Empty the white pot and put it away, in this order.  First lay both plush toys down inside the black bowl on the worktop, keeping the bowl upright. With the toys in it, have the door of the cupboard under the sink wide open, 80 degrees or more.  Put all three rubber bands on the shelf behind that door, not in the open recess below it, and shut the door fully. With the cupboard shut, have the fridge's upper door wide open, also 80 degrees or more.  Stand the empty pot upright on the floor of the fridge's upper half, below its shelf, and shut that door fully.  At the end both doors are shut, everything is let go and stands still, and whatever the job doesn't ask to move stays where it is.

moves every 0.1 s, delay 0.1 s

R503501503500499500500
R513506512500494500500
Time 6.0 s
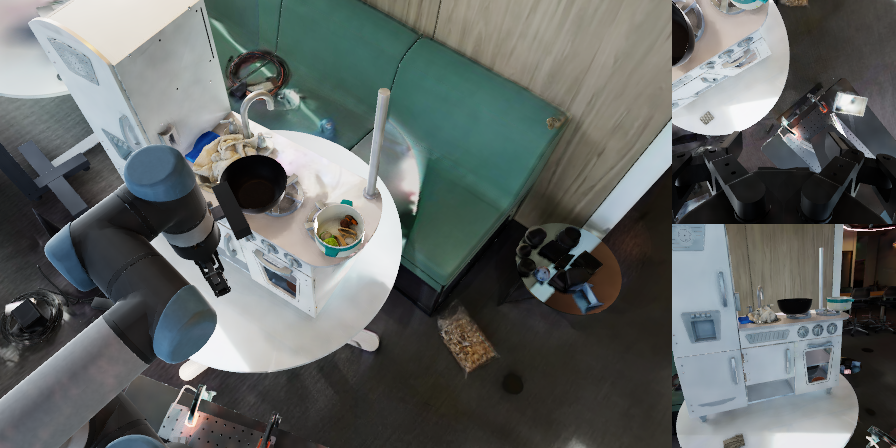C559 R448697340503600503546502411085

R526513525499488500500
R540522537498482500500
R550531545498478500500
R557541550498475501500
R560551551498473501500
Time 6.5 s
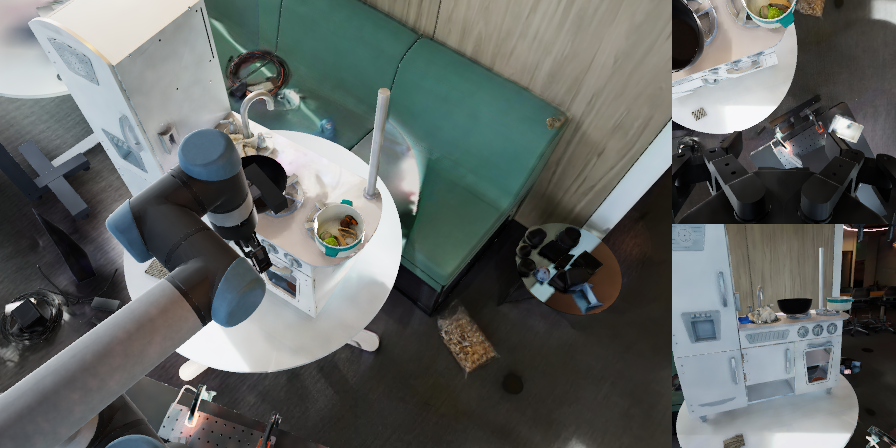C559 R463705354502600502565500424085

R559558550498472501500
R555563545498472501500
R549563539498475501500
R540559531498479501500
R530549522499484501500
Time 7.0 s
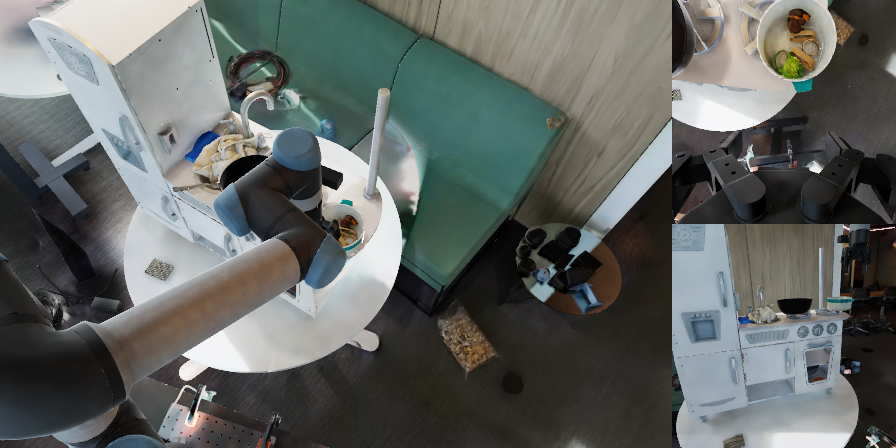C559 R488731375501600500590500457085

R518532513499489501500
R508516505500495500500
R502505501
R500502499
hold
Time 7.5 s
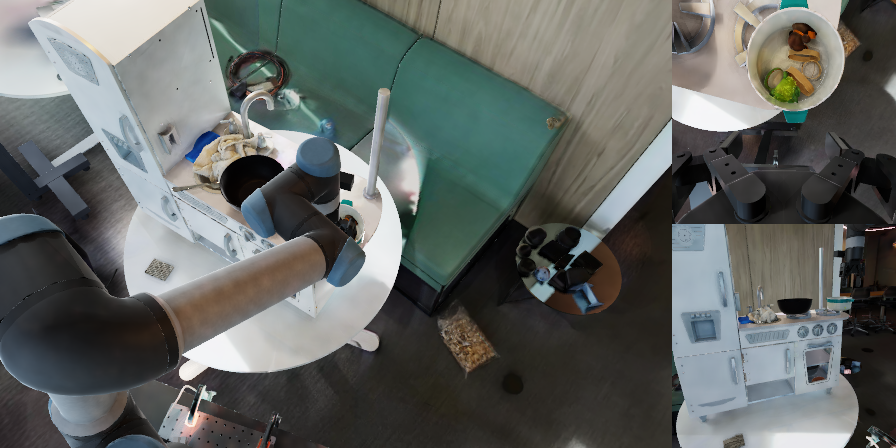C559 R494742380500600500595500468085

hold
R505504498504494501460
R510506498508489501460
R511506497509488501460
R511505498509489500466
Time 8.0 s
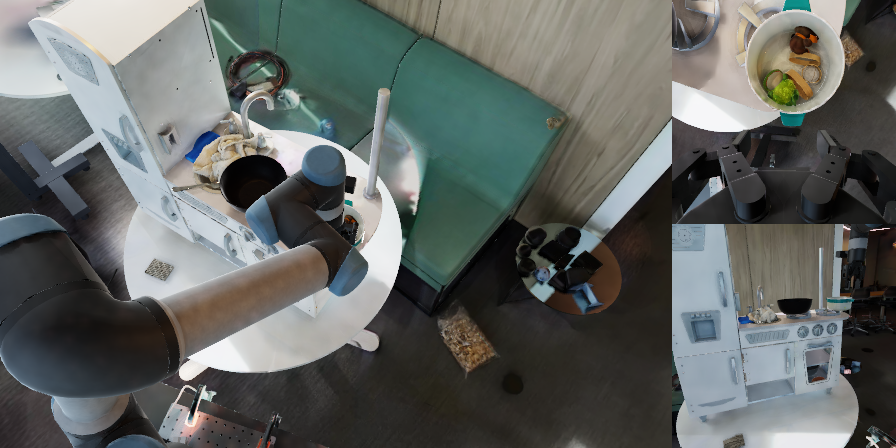C559 R496743379499600506597502476061

R512506497510488501481
R511506498509489500492
R510505498509488501500
R511506498509488500500
R511506497509488501500
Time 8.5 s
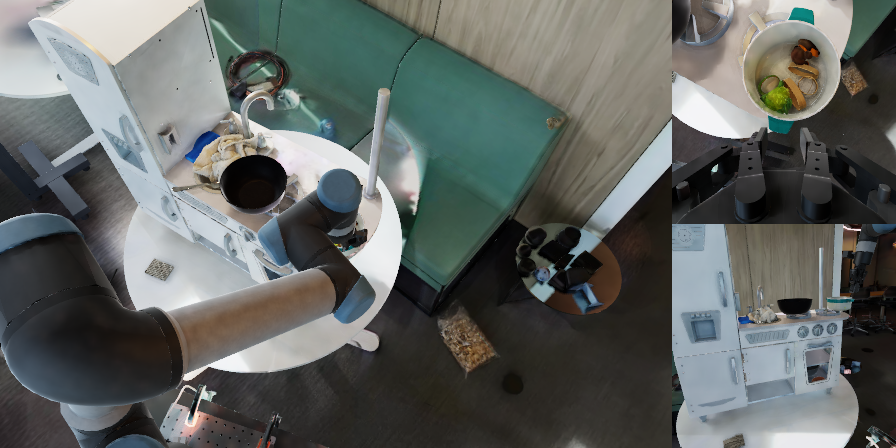C559 R501746379496598519600505494035

R510507497509489501500
R511508498510488501500
R510508498509489501500
R510508498509488501500
R510508497509487501500
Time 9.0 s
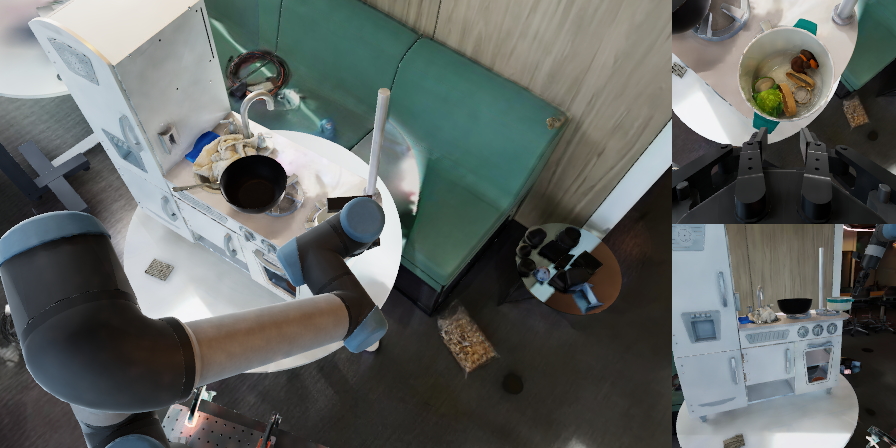C559 R506748378490594532599506513035

R510508497509488501500
R510508497509489501500
R511509497510488501500
R510509497509489501500
R510508498509488501500
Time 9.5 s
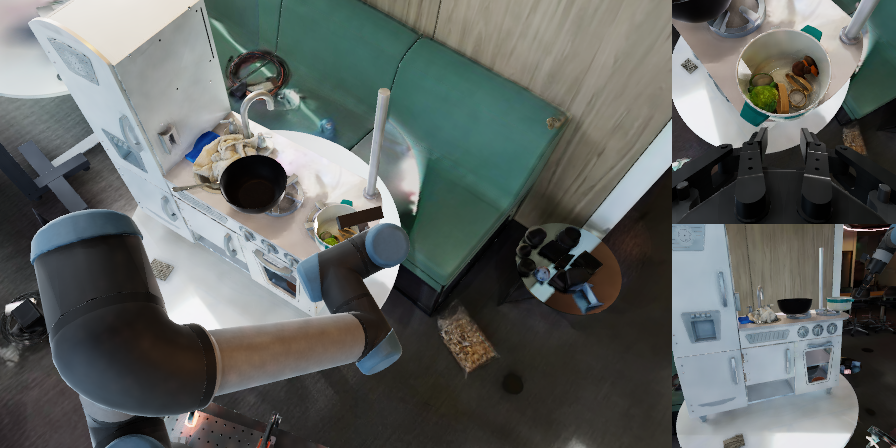C559 R511751377482588543595503532035

R511508498509488501500
R511507498509488501500
R505510501505494501500
R499512504
R496516506
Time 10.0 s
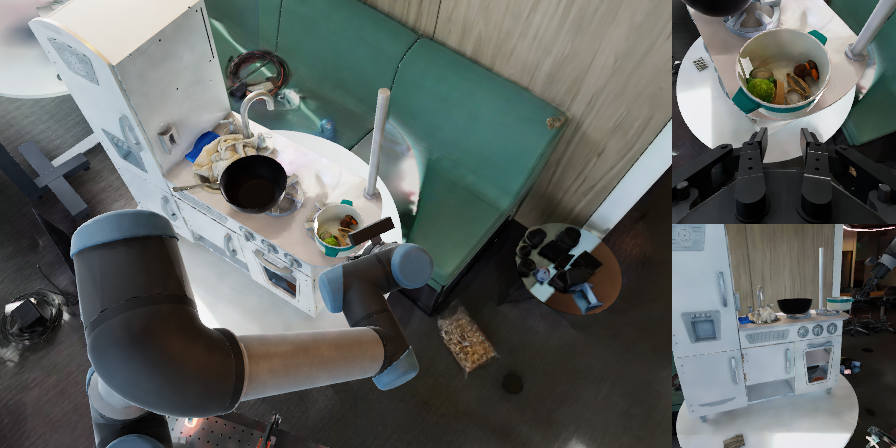C559 R515754377474583550589500546035

R496516506
R495517506
R495517507
R495514506
R495511507
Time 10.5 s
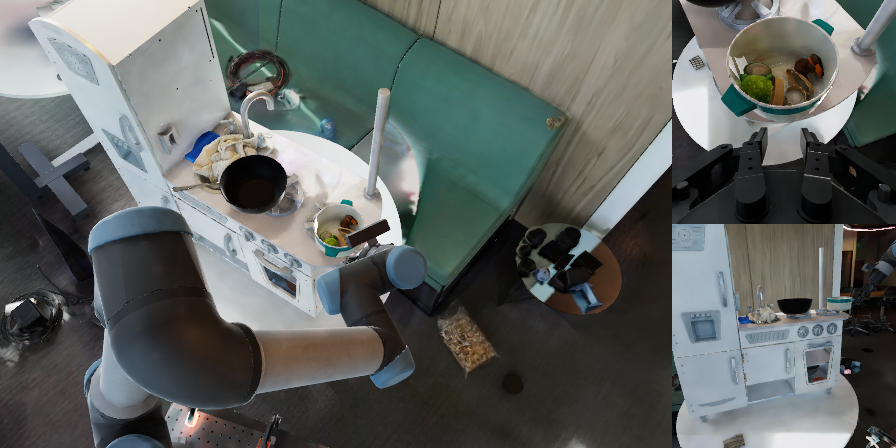C559 R514760379474583550589500546035

R494509509
R492507513
R491504515
R491501515
R493501513
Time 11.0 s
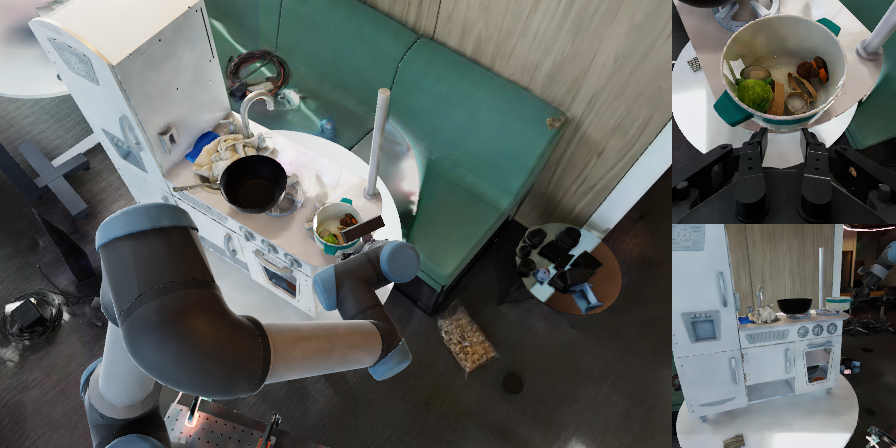C559 R511763384474583550589500546035

R493501513
R493501514
R492501515
R493501513
R498497504
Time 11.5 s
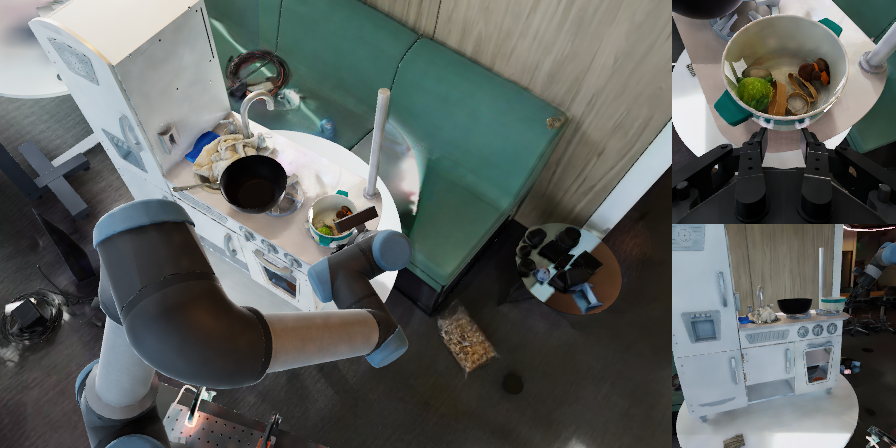C559 R508763390474583550589500546035

R502492496
R505488491
R505486491
R505486491
R503484494498503498500
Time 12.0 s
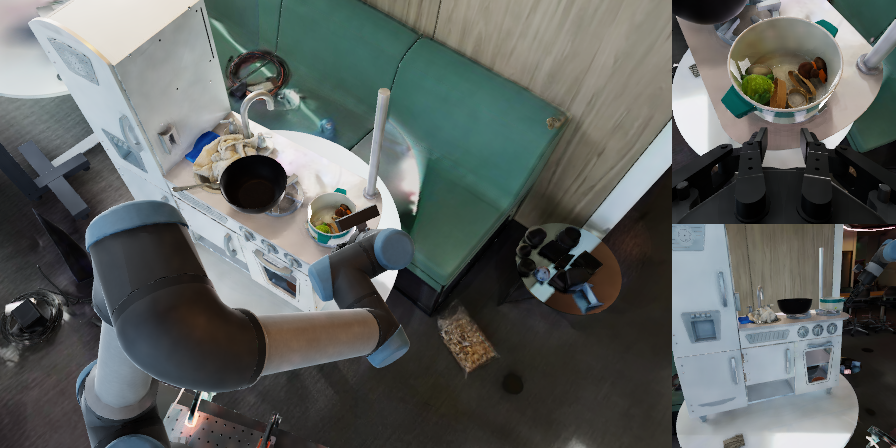C559 R509760388474583549589501546035

R502483498495506497500
R500481501493508497500
R500482501493508497500
R499481502493509497500
R499481502493509497500
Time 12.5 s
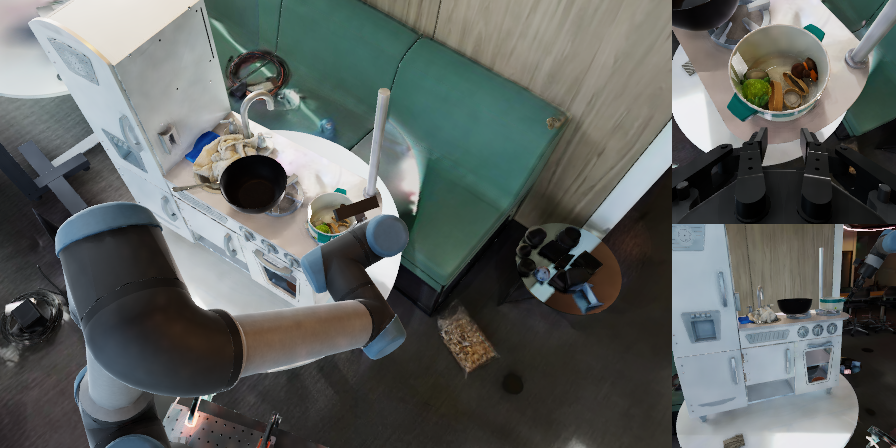C559 R509753387481588544593501537035

R499480502493509497500
R499481501493508497500
R499487501496505498500
R500493501498502499500
R500497501
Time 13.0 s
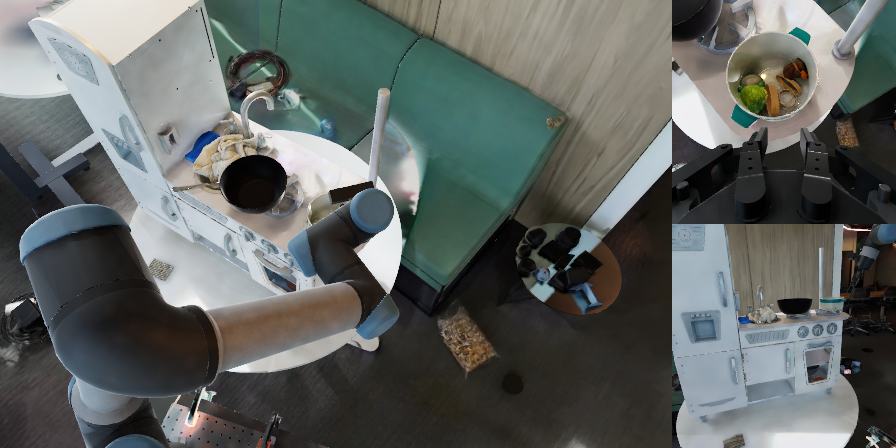C559 R509747387489592537596500527035

R500498501
hold
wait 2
R500499501500501500500
R500500505499504499500
R500502510499507498500
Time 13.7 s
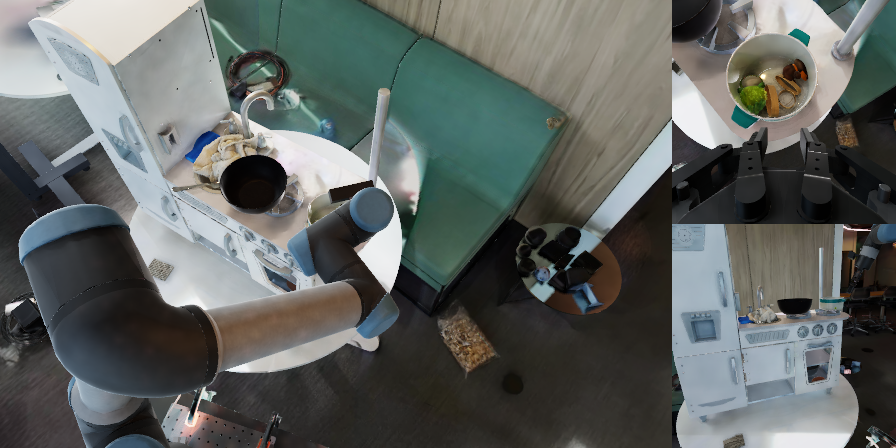C559 R509747388490592537597500526035

R499504516498511497500
R499506520498514497500
R498507523497517496500
R498507526499519495500
R496506528500520495500
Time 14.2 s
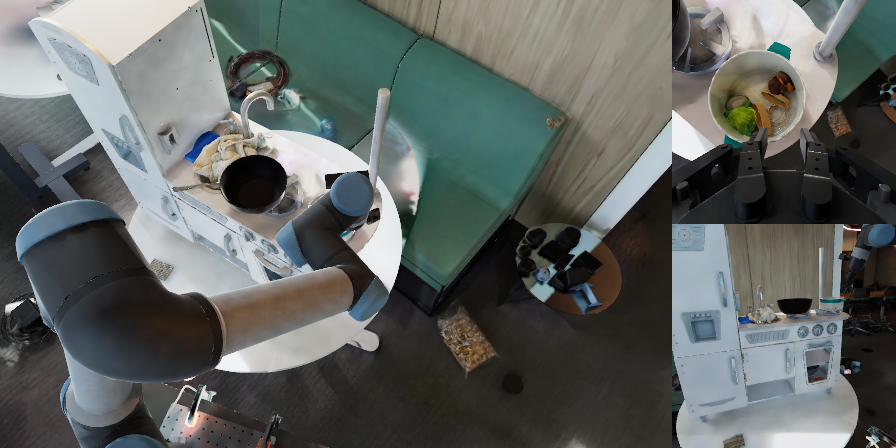C559 R509747396502593536600495506035

R495505530502521495500
R494504529503521496500
R494502528504520496500
R493501524505517497500
R493501521505514497500
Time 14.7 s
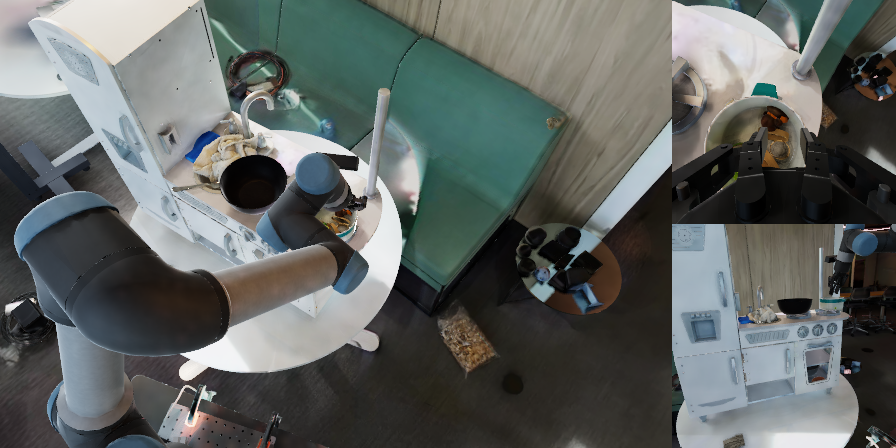C559 R506748408521591536596488474035

R494502516505511498500
R496503510503507499500
R498503504501503500500
R500504500
R500504500
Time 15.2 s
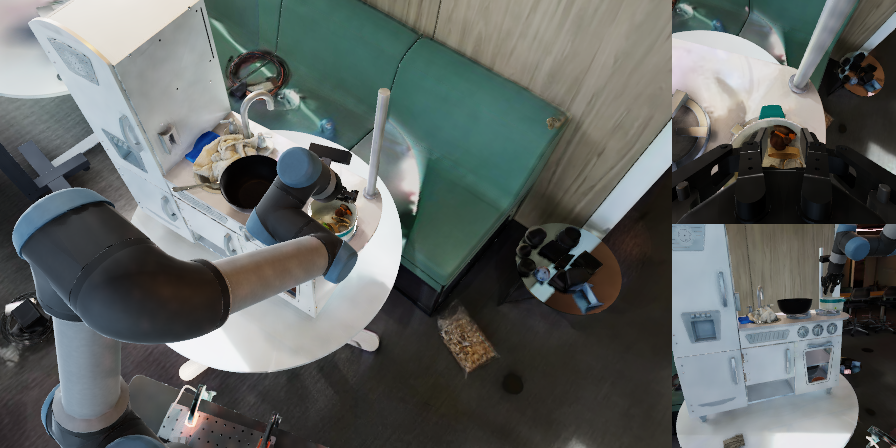C559 R504747414528588538592488462035

R500504500
R500504500
R501503499
R500501500
hold
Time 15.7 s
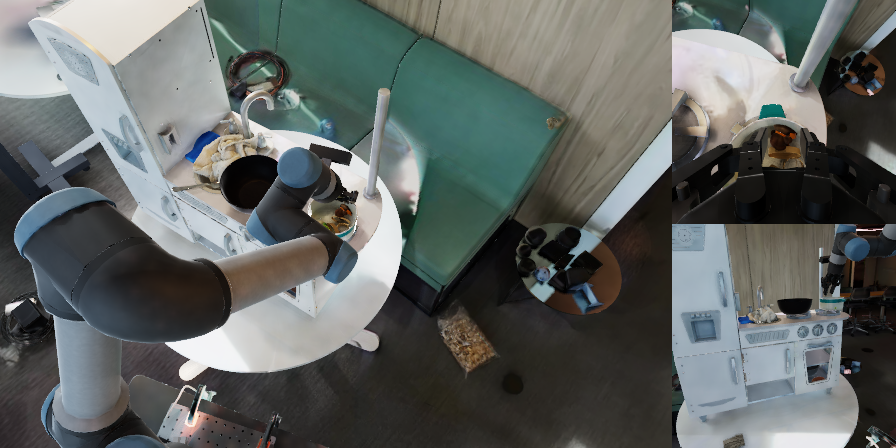C559 R504748414527588538592488462035

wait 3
R500507499
R500513499500501500500
R501517499
R501517500500502500500
R500514500
R499515499
